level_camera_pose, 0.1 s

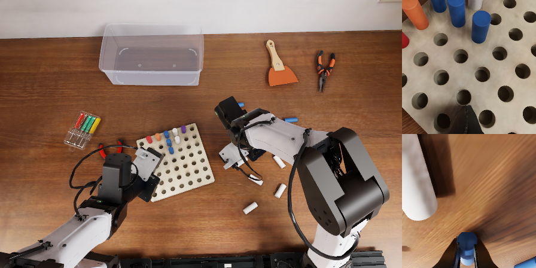R 167 779 276, 34 91 23, -59 2 81, 12. L -131 765 189, 34 76 55, 86 -1 -52, 0. Camera 794, 1 93 37, 100 -1 0
R542695319534591523441502581012 L467691297534576555586499448000

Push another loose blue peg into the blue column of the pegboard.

R541694319533592523441502581000 L467694295532579552586499449000
